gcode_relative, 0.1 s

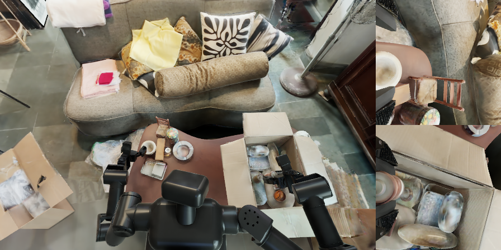R 235 -447 383, 36 13 -92, 37 -93 2, 42. L 461 349 215, 80 -11 -59, -16 -99 -3, 82. Camera -32 -10 1491, 45 2 -89, 3 -100 0

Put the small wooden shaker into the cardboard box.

T1 G91 G1 X-4.7 Y-2.1 Z-5.6 A0.2 B0.3 C0.1 S26.2
